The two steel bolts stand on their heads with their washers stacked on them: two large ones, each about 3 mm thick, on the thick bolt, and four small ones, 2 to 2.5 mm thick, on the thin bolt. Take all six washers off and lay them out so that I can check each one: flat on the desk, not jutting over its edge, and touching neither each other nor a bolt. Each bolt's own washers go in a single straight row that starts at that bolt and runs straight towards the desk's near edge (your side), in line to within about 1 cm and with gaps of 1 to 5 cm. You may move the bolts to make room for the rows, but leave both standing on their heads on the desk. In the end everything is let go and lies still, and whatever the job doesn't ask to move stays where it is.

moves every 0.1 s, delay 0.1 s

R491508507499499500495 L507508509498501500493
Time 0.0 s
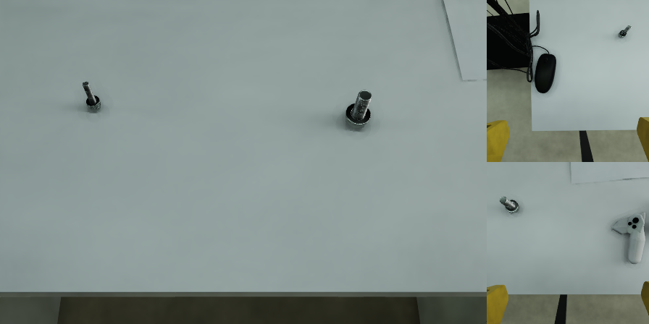C564 R587613323502588547600496504094 L411609320499589546600499502094

R483516514498497500495 L514517518497503500493
R469530526496495500489 L525532533494504500483
R461539536495494499491 L531542543492504500487
R456544543495494499487 L533546550492504501480
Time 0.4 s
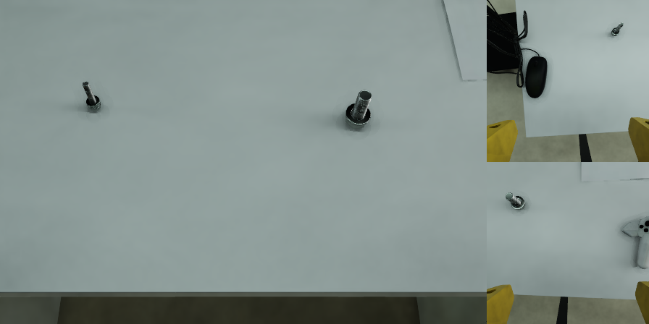C564 R578621328499591543599496511082 L419617328503592540600499494076

R456544545496495499491 L533546552493503501487
R458544545498496499487 L531547551494503502481
R458545543498496499491 L531547550495503501487
R458547542498496499487 L531548549495503501480
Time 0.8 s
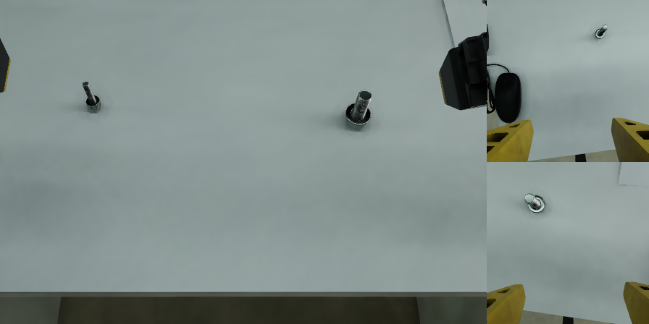C564 R563637340496594535598496521065 L432635342505596529599499487051

R459550541498495499491 L531547549496504501487
R460552539498494500493 L530547549496504501491
R461552539498494500500 L530549547496505501500
R466544535499495500500 L525544539496504501500
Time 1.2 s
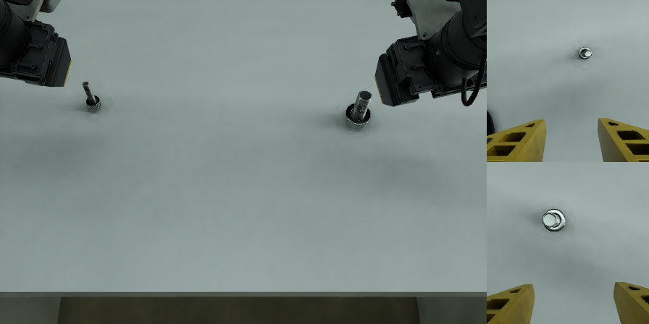C564 R551657350495596527596497528055 L442653356506598520598499480037

R470535531500495501500 L521539530496503501500
R480517521502497502500 L512520518
R489503513503499502500 L506506509
R494496508503499501500 L502497503
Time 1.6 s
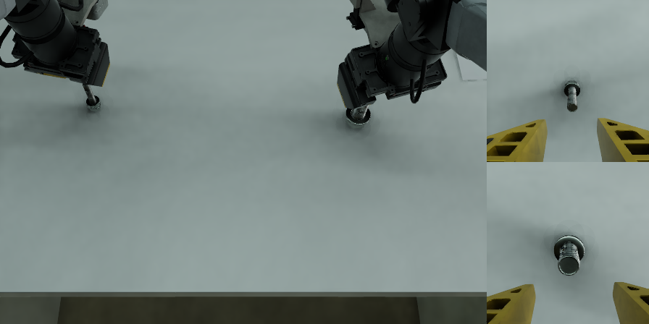C564 R545667356495597525595497532055 L448664363505599516597498477037

R495495505 L501496502
R495495504 L501496501
R496496503 L501496501
R496497503 L501497500
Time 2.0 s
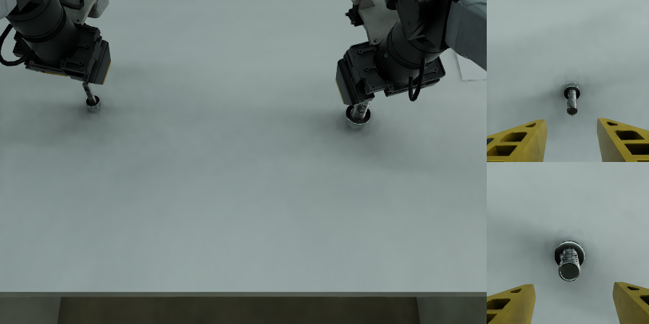C564 R545666358494596527595497532055 L448663364506598518597498478037

R498500501
R499501500 L500501498
R500502499 L500502498
R500502499 L499502498
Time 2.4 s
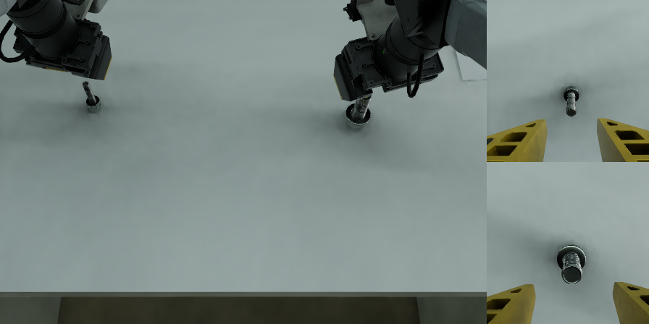C564 R544665358494596528595497532055 L448662365506598518598499478037

R500502499 L499503498
R500502499 L500503499
R500501498 L500503499
R500501498 L500503499
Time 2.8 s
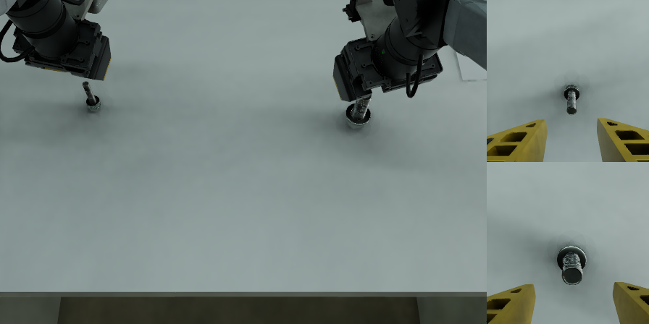C564 R544665358494596528595497532055 L448663364505598518598499478037

R501500499
hold
hold
hold
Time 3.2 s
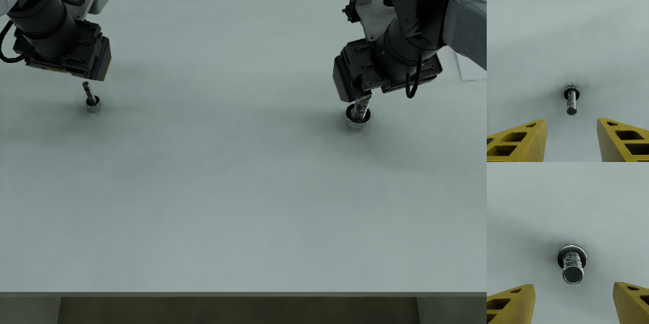C564 R544666358494596527595497533055 L448663364505598518598499478036

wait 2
R500508500 L499509498
R500516500 L499517498
R500529499 L499528498
R500539498 L499531501
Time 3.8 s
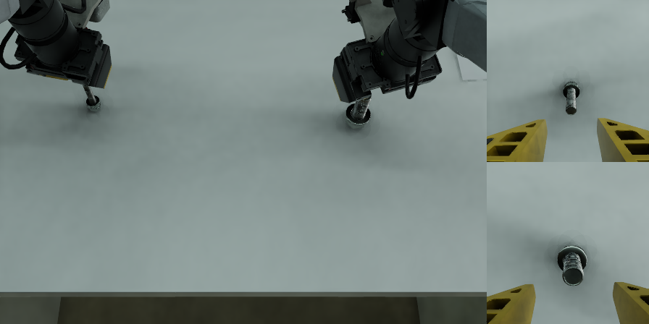C564 R544668358494596528595497533055 L447668362505599515598499478036

R500534499 L500523505
R499529502 L500521507504500499500
R498524504 L501517509504500499500
R498523503 L500518507504500499500
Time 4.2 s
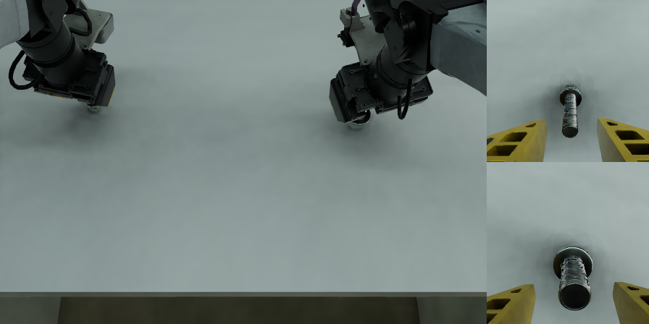C564 R544677357494596526594497533055 L447676361504599514598499478036

R499523502 L500516507503500499500
R499521501 L500514506
R499517501 L500511506
R500515500 L500509505
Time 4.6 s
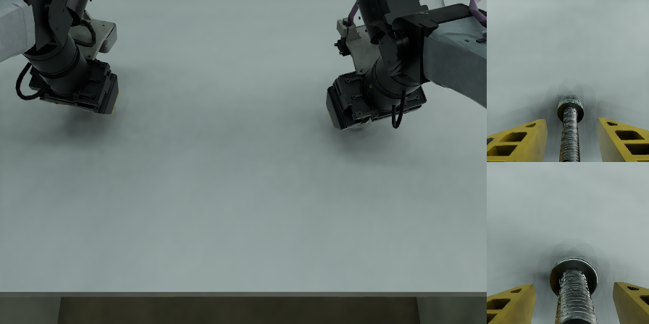C564 R544683358494596527595497533055 L447681362505599515598499478036

R500515499 L500509504
R500515498 L500510504
R500516498 L500510503
R500513497 L499508503
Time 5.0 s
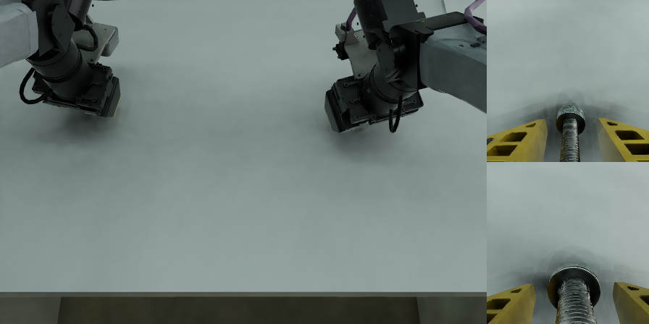C564 R544685358494596527595497533055 L447683362505599516598499478036

R500510497 L499504503
R501508497 L499502503
R501507497 L499501502
R501507497 L499501502
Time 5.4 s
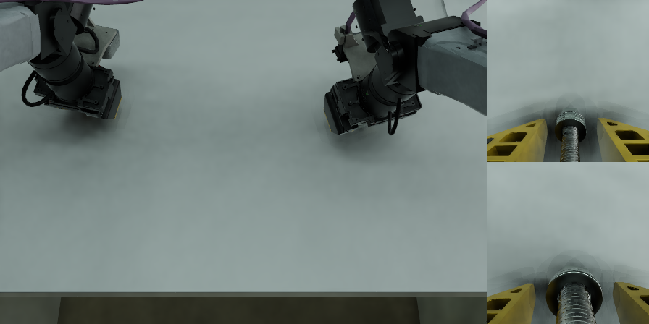C564 R544686358494596528595497532055 L448684362505599516598499478036

R501507496
R501506497
R500504498
hold
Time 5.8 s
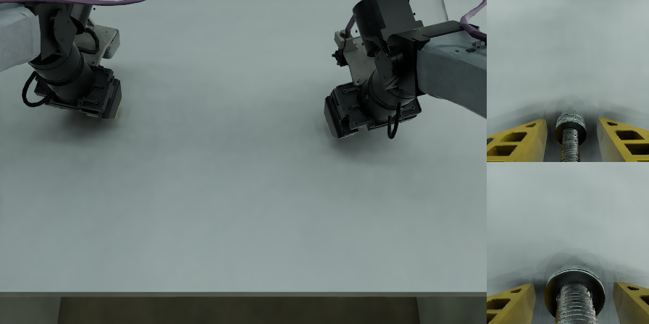C564 R544688357494596527595497533055 L448684363505598517598499478036

hold
hold
hold
R500500500500500500473 L500500500500500500477
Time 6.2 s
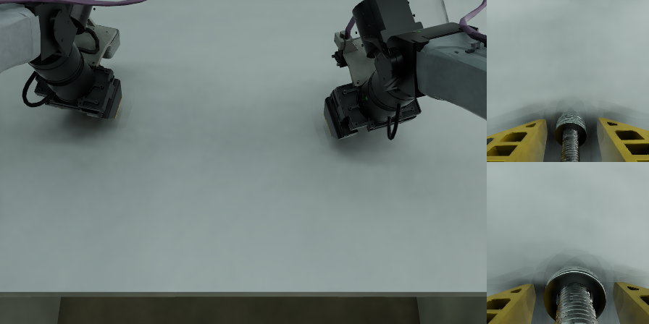C564 R544688358494596527595497533055 L448684363505598517598499478036

R500500500500500500473 L500500499500500500477
R500500500500500500485 L500500500500500500488
R500500500500500500492 L500500500500500500495
R500500500500500500492 L500500500500500500495
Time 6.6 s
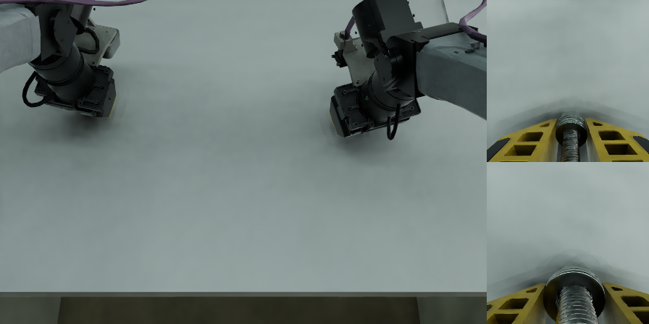C564 R544688358494596527594497533036 L448684363505598517598499478019

R500500500500500500492 L500500500500500500495
R500492501 L500492500501500500505
R499483501502500501490 L500484501502500500500
R499466502503500501490 L501466502504500500500
R499448503505500502490 L501448503505500499500
R499436503505500502490 L501436504506500499500
R498429504506500502490 L501428506507500499500
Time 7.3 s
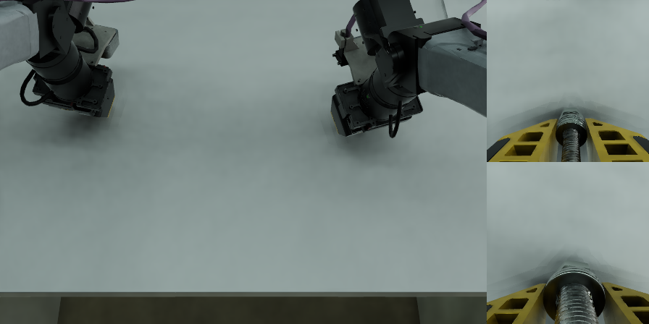C564 R544683357494596527594497533036 L447679362505599516598499478019

R499434503505500502490 L501433504506500499500
R500444499503500501490 L500442499503500499500
R501457497 L499456496
R501465495 L499465494
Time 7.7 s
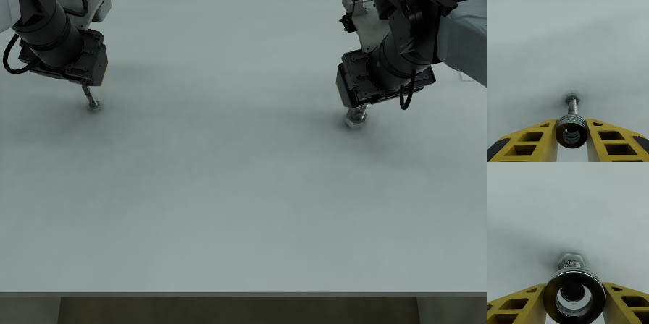C564 R544669359493595529595497533036 L448665365506598520598499478019

R502472487502500502490 L499472488
R501476480504500503490 L500474484503500499500
R501479469504500506490 L500477477504501495500
R500484463503500509490 L500482472504500493500
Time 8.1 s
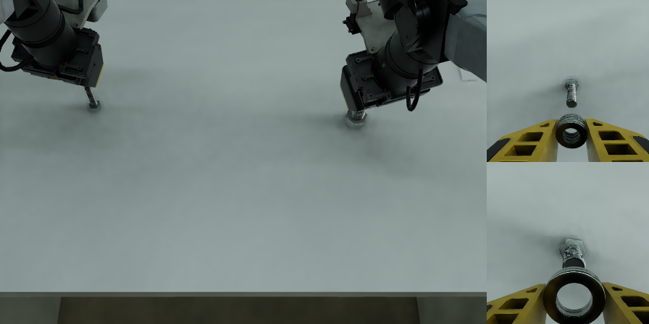C564 R545668352493596527594497533036 L447663359505598517598499478019

R498498472501500510490 L502498478503500491500
R497511482500500509490 L503511487502500491500
R495517491500501508490 L503517496502500492500
R496522498502501506490 L503522502503500494500
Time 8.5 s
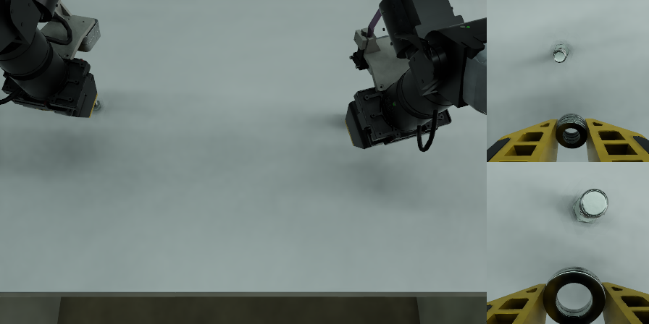C564 R545673341488597523594504533036 L446669350511599513597492479019

R496522505503501505490 L504522507504501495500
R496523509504501505490 L504523509505501496500
R497516510504501504490 L503517510504501497500
R497514508503501503490 L502515509503500498500
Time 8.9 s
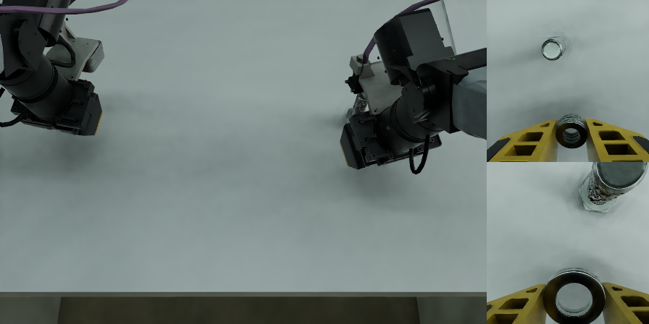C564 R544682340486597522594506533036 L447678350513598514597490478019

R497510509504501503490 L502512509504500498500
R497510509504501503490 L501512507503500498500
R499510506502501503490 L501512505
R499505506502501503490 L501507506
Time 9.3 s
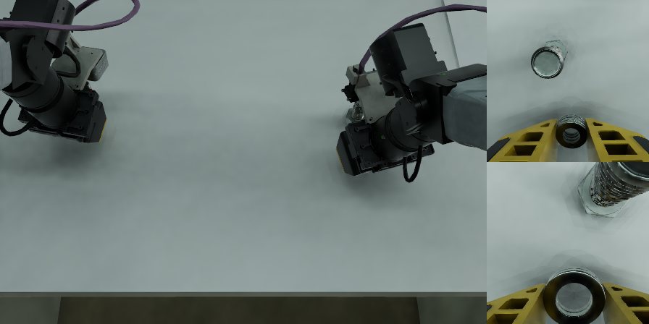C564 R544687341486596524594506533036 L447682351513598515597490478019

R499502505501501502490 L501505504
R499502503 L501505502500500498500
R500504502499501501490 L500506501
R501506501 L500507500498500499500
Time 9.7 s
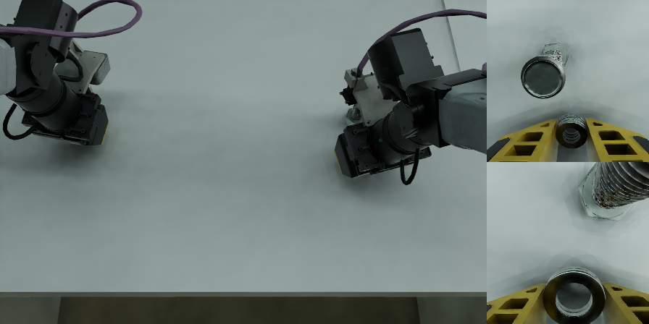C564 R543688342485596525594506533036 L447684351513598515597490478019

R502509500498501501490 L500508500
R502508500 L500508500
R501508499 L500508500
R501508499 L500508500
R501508499 L500508500
R501508499 L500508500
R501508499 L500508500
R500508498 L500508500
R500508498 L500508500
R500508498 L500508500
R501508498 L500508500
R500508498 L500508500
R500508498 L500508500
R500508498 L500508500
R500506499 L500506500499503500500
R500504499 L500504501500506500500
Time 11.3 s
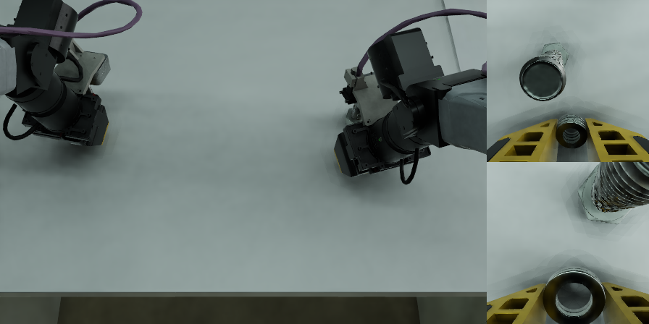C564 R543688342485596525594506533036 L447684351513598515597490478019

R500504499498500501514 L500504501500506500514
R500504499498500501505 L500504501500504500500
R500504499 L499504501
R500500500500500500500 L500500500500500500492
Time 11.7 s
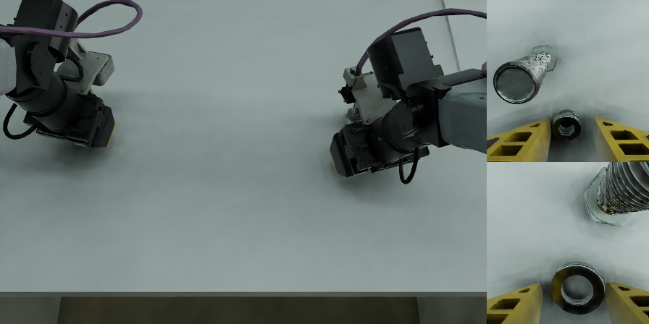C564 R543688342485596525594506533041 L448684351516598515596489473031

R500500500 L500500500500500500491
L500500500500500500494
hold
hold
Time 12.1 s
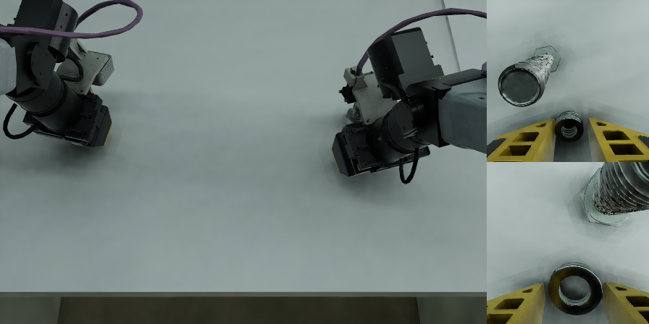C564 R543688342485596525594506533041 L448684351515598515596489473023

R500502500 L500502499
R500504500 L500504499
R500504500 L500504499
R501504499 L500503499
R501504499499500500487 L500503499500500500489
R501504498499500500487 L500503499500500500489
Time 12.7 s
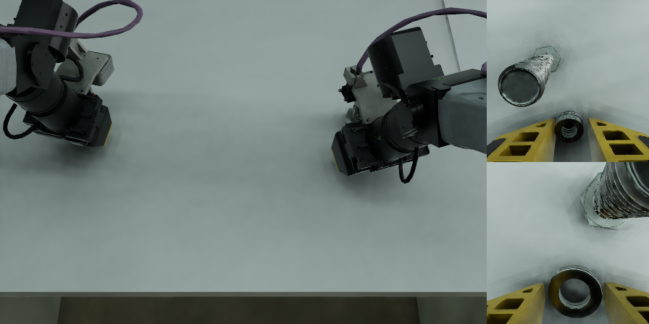C564 R543688343484595526594506534036 L448684351515598516596490473019

R501503497499500500492 L501503498499500500494
R501504497498500500492 L501503498499500500494
R501503496498500500492 L500503498499500500494
R501488500502501501490 L500486502503500499504
R501472503505501503490 L499470506507501499500
R500468504507501504490 L499465507509501499500
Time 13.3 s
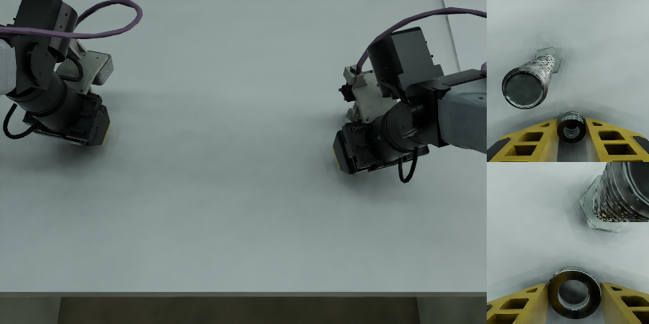C564 R543688343484595526594506534036 L448684351515598516596490473018

R499463505508501504490 L500461507510500498500
R498464498509501504490 L501462501510500498500
R498467490509501504490 L502466494509500498500
R498476475507501503490 L504474484507497498500
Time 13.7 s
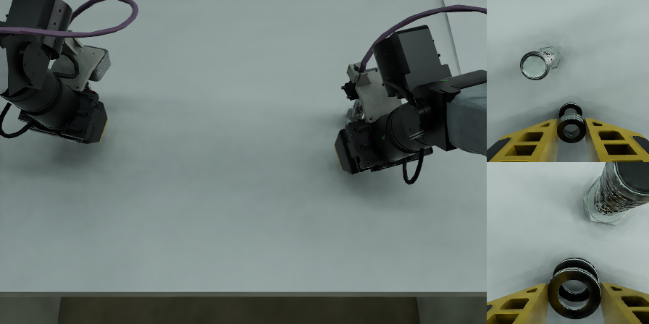C564 R543684340483594528594507533036 L448680350516597519596490473018

R497480472507501502490 L507480480505495497500
R494481481507500502490 L507481487505494497500
R495486489506501501490 L507487492504496498500
R497491496505502501490 L505491497503497499500
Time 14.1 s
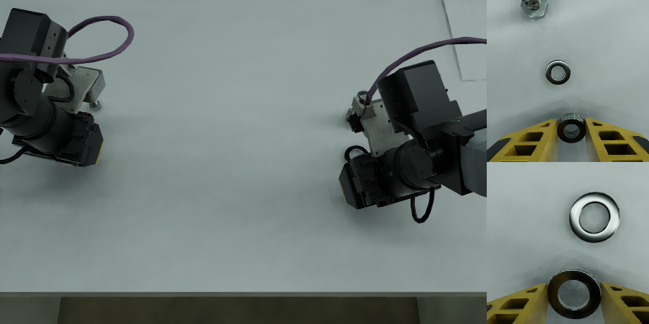C564 R543685329482595526594508534036 L448681341516597518596489476018

R498495495504502500490 L504494496502498499500
R499495499503501499490 L503495499502498500500
R498494505504501499490 L503496502502499500500
R499494508504501499490 L503496504502499500500
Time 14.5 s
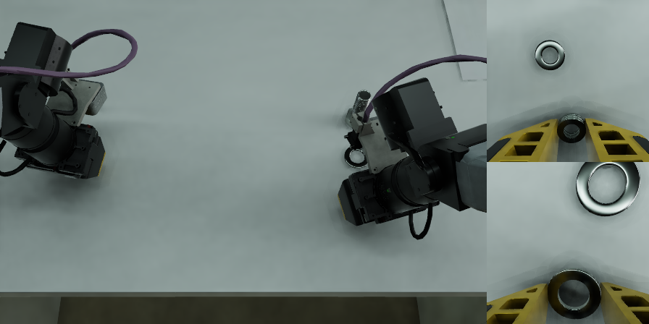C564 R543688324483596523594509533036 L448683338515598515597488477018

R499495507504501499490 L502497504
R499497506503501499490 L502499502500499500500
R499500505502501498490 L502500502
R499500505 L501500502499499501500
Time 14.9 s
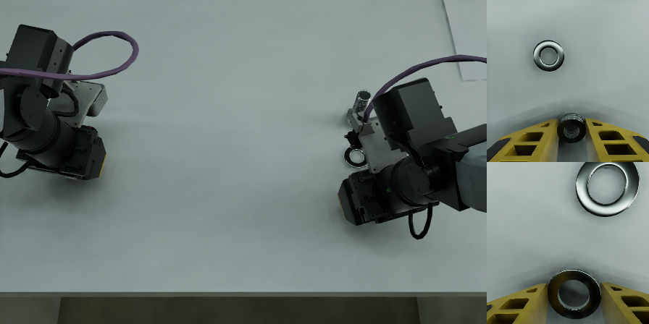C564 R543688324483596523594509533036 L448684339515598515597488478018

R500501505 L501502501
R500502504501501498490 L501505500498499501500
R500503504 L501505500
R500502504 L501505500
R500502504 L501505500
R500502504 L501505500
R500502504 L501505500
R500502503 L501505500
R501503503 L501505500
R501503503 L501505500
R501502503 L501505500
R500503503 L501505500
R500502503 L501505500
R501502503 L501505500
R501502503 L501505500
R500503503 L501505500
R500502503501500498514 L501505500
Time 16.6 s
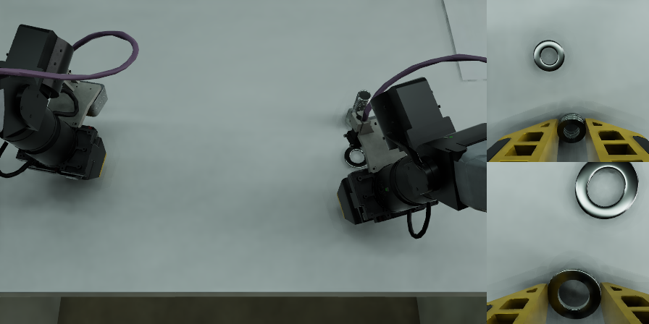C564 R543688325483596524594508533036 L448684339515598515597488478018

R501503503500500498509 L501505500
R501503503500500498505 L501505500
R503503502 L501505500
R502503501 L501505500
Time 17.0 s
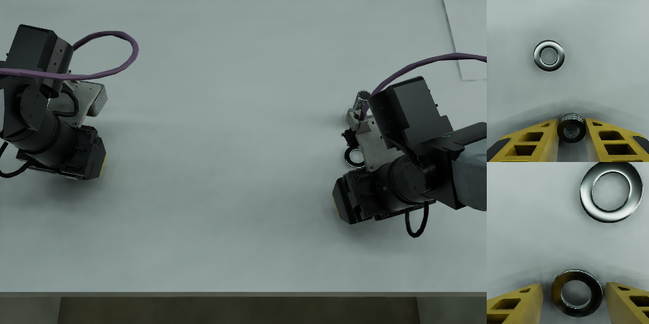C564 R542688325483596524594508533044 L448684339515598515597488478018

R503503500 L501505500
R503503501 L501505500
R501488505505501501500 L501505500497496500500
R498474509509501503500 L501504500497492500500
R498473509510501503500 L501504500497492500500
R498474509509501503500 L501504500498494500514
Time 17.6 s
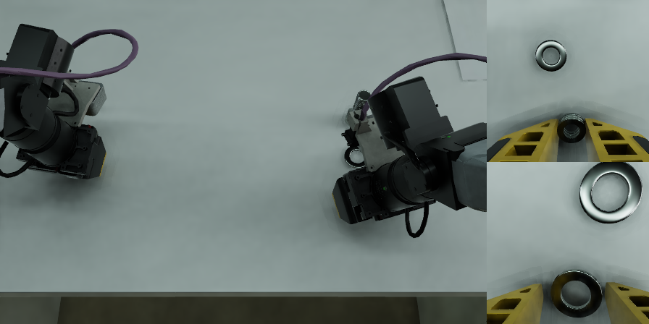C564 R542687325483595525594508533044 L448684339515598515598488482018

R498476510508501503500 L501504499498497500505
R499479510507501502500 L501505499
R498480509507501502500 L498505499498498502495
R498480509507501502500 L499505499
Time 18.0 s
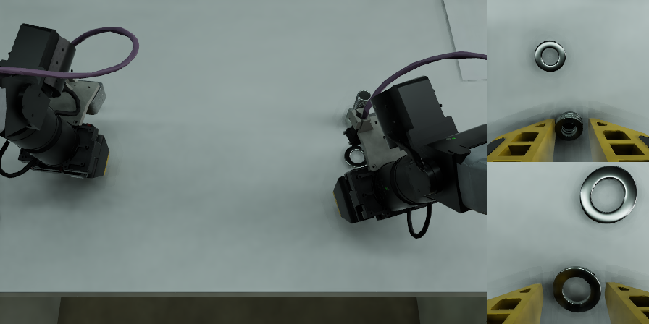C564 R542686326482595526594508533044 L449684339516598515598487484024

R498482508506501502500 L499505499
R499487507504501501500 L499505499
R499494504 L499505499498499501489
R499497503 L499505499498499501489
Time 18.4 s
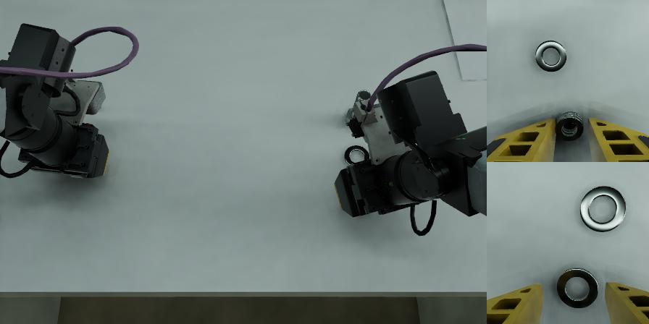C564 R542682327481593531594508533044 L448684339515598515598488484019

R499497503 L501504499498499500494
R500498502 L501504499498499500494
L501504499498499500494
R503483497500500500508 L502489502503499499504
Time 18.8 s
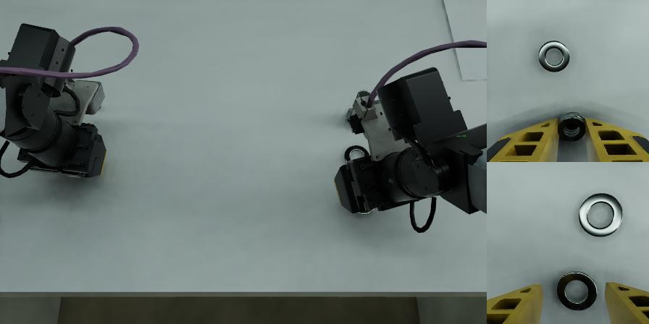C564 R542681328481593532594508533044 L448684339515598515598488484018

R505466495500500499508 L502473506508499498500
R515457495501501498515 L502471507509499498500
R525458495502502497511 L503468507509499497500
R533471491499503495506 L503468510509499497500
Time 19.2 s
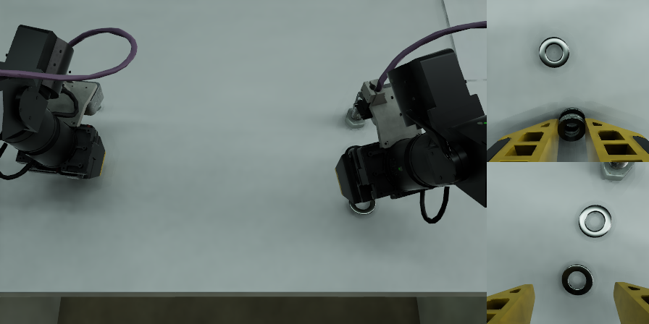C564 R544668330481591537595507531061 L448682339515597518598488484018

R541487489497503493508 L503472504508499497500
R544495491497502493508 L504475498507499498500
R546499493499502493505 L504476494507499498500
R544501495500501494500 L505479487507503497500
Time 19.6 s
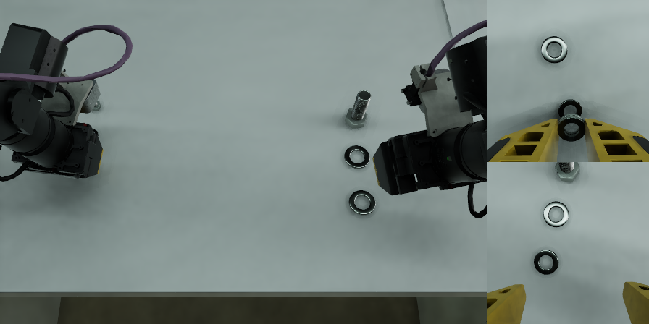C564 R558663328488592537597502524069 L448680337516597519598487484018

R540504494500500494500 L506483481507507497500
R526508493498498496500 L506484486507507497500
R512510492497497497500 L506489491504506498500
R503509493497496498500 L506493497503504499500
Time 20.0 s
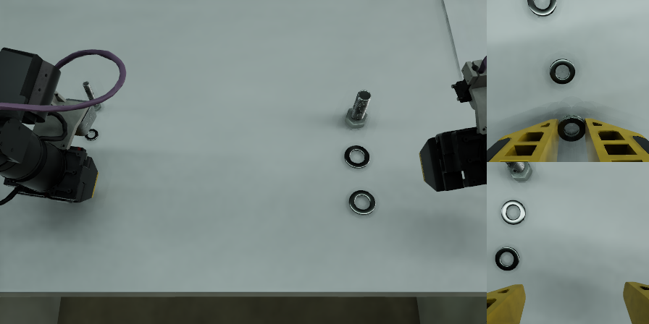C564 R569661329494592540598498520069 L448681329517597518597486480018

R500509493497496499500 L506496496502503499500
R500509493497497499500 L505499496501502500500
R499509493498498499500 L504499499500501500500
R499508494 L503499503
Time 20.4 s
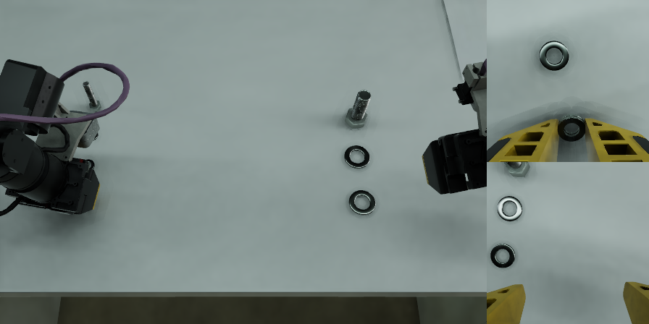C564 R569663328494592538597497522069 L448683326517597516597486479018

R499504497 L502498504501501500500
L502498503501501500500
R499498502 L502500502500501500500
R499498502 L502503501499501501500
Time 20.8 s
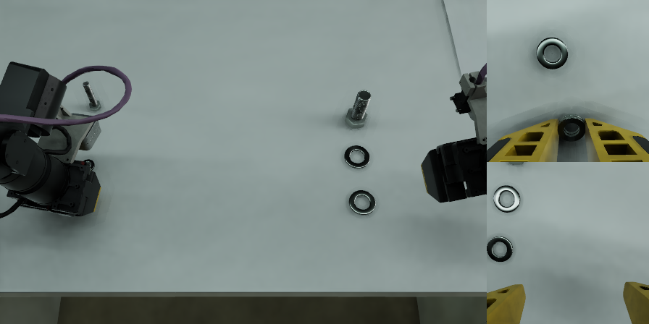C564 R569664326494593537597497523069 L448684326517597515597486479018

R499498502 L501506500498501501500
R499498502 L501506500
R500499502 L501506500
L501506500
L501506500
L501506500
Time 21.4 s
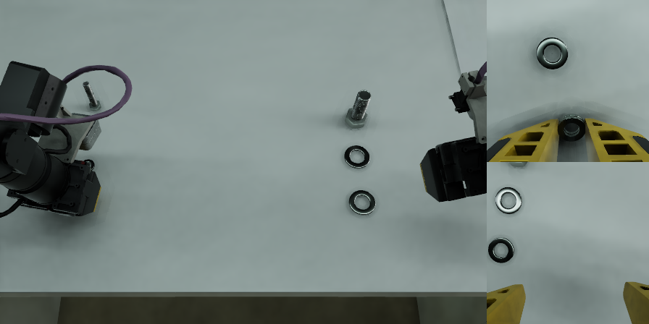C564 R569664327494592538597497523069 L448684326517598514597486479018

L501506500
L501506500
L501506500
L501506500
L501506500
L501506500
L501506500
L501506500
L501506500
L501505500
L502504501
L502504501499501501514
L502504501499501501505
L501504501
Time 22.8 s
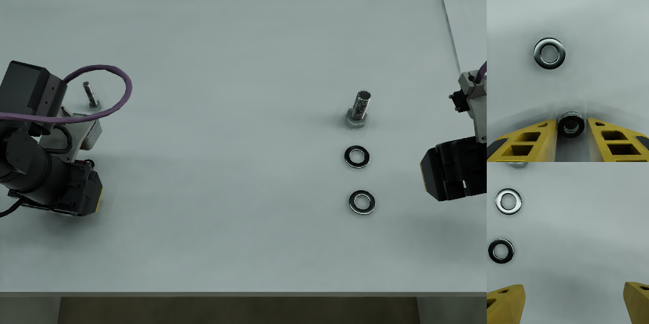C564 R569664327494592538597497523069 L449684325518597514597485479027

L498505501499500502495
L499505501
L499505501
L499505501
L499505501499500501489
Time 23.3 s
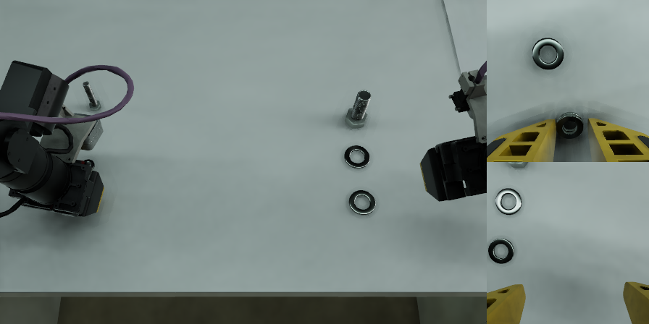C564 R569664327494592538597497523069 L449684326517598514597486479023

L500505501499500501489
L501504501499500500494
L501504500499500500495
L501504500499500500495
L501504500499500500505
L502489504504501499500
L503474508510500497500
L503470509511500497500
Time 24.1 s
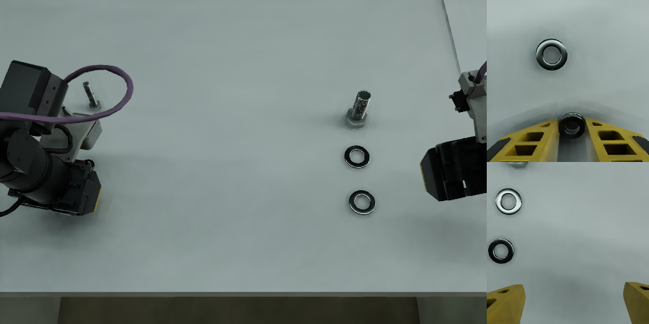C564 R569664327494592538597497523069 L448684326517598515597487479018

L504467510512500497500
L505469505511501497500
L505475496509501497500
L506483482506501497500
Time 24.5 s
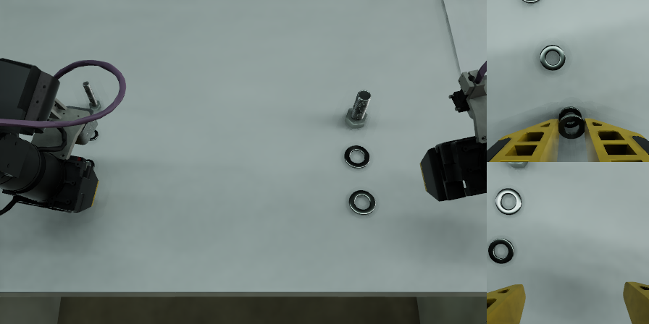C564 R569664327494592538597497523069 L448679325518596521597487478018

L507487477505500496500
L507487485505500496500
L506492491503499497500
L505495495502499498500
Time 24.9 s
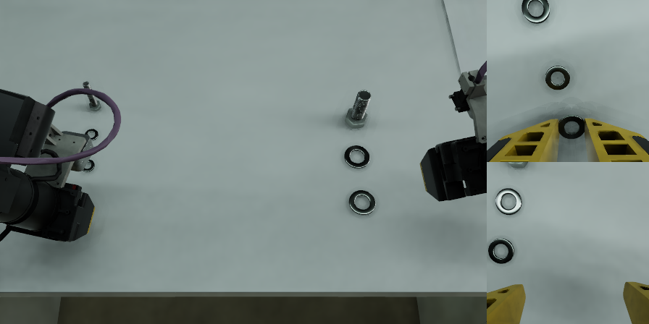C564 R569664327494592538597497523069 L448680317519596520596486477018

L505499493500499499500
L504496497
L503495501501499499500
L502497503501499500500
